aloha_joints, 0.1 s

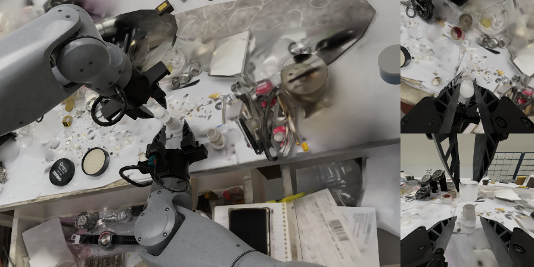R joints -71 -97 23 -53 31 -13 -54, 479 112 18, 96 3 -29, 4 -100 0, 44. L joints 7 -65 18 -68 -174 18 67, 484 114 80, 1 1 -100, 45 -89 0, 25. Camera 99 -229 725, 42 34 -84, -6 -92 -40
[0.120, -1.133, 0.317, -1.191, -3.039, 0.322, 1.166, 0.30, -1.243, -1.696, 0.398, -0.928, 0.535, -0.228, -0.938, 0.54]

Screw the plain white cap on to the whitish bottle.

[0.133, -1.127, 0.299, -1.192, -3.037, 0.325, 1.169, 0.23, -1.243, -1.696, 0.398, -0.928, 0.535, -0.228, -0.938, 0.54]
